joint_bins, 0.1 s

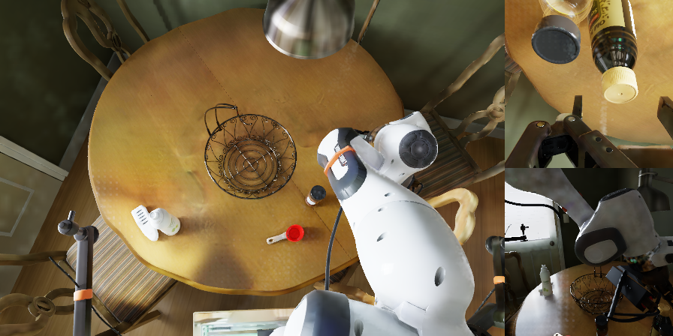R joints -20 8 -2 -133 22 171 -27, 581 -258 221, 46 -15 -88, 28 96 -1, 72. Camera 220 91 1004, 33 0 -94, -2 -100 0

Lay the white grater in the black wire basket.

128 119 131 123 118 120 138 210
